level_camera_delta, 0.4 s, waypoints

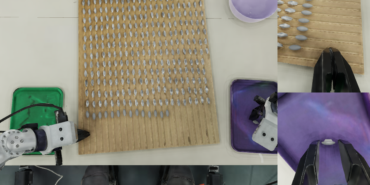R 311 705 87, -9 99 -15, -86 0 51, 26. L -123 705 52, 76 64 15, 17 2 -98, 0. Camera 721, 1 98 22, 100 -1 0

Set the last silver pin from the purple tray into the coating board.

R502498500500501499499 L495508495496499503500
